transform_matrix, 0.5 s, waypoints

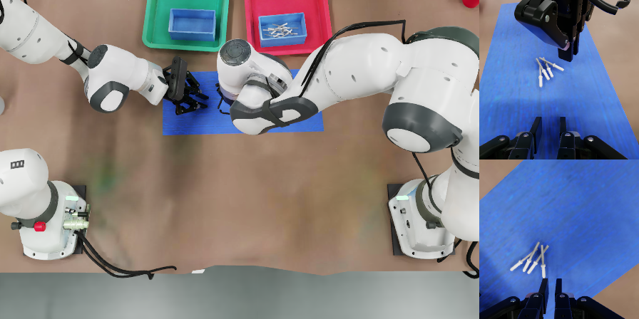R 279 -2 40, -3 0 -100, -60 -80 2, 12. L 314 104 17, -7 -69 -72, -99 11 0, 24. Camera -158 -23 1257, 23 1 -97, 0 -100 -1
right matrix: 0.797 -0.604 -0.026 0.279 -0.604 -0.797 0.000 -0.002 -0.020 0.016 -1.000 0.040; gripper: 0.012
left matrix: -0.077 -0.994 -0.072 0.314 -0.712 0.105 -0.694 0.104 0.698 -0.002 -0.716 0.017; gripper: 0.024

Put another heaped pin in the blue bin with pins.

right matrix: 0.798 -0.603 0.006 0.286 -0.603 -0.798 -0.003 0.007 0.006 -0.001 -1.000 0.022; gripper: 0.013
